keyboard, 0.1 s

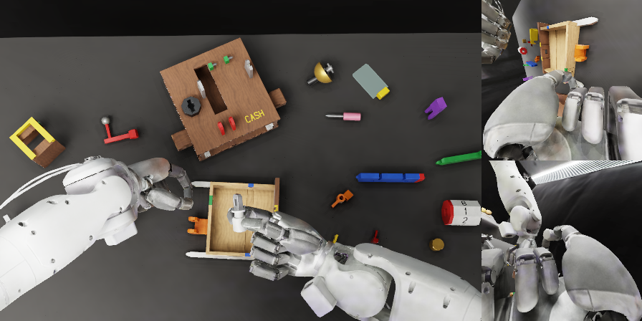R -1 812 97, -79 -61 9, 58 -78 -25, 17, tips -46 -79 193, -43 -103 192, -23 -75 100, -5 -78 94, 15 -85 83. L -87 973 157, 64 68 -36, -29 64 71, 0, tips -34 93 187, -35 98 186, -17 77 102, 2 78 96, 21 80 84. Camera 1026, 0 97 23, 100 0 0

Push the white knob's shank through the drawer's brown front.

R> x17 L> d1
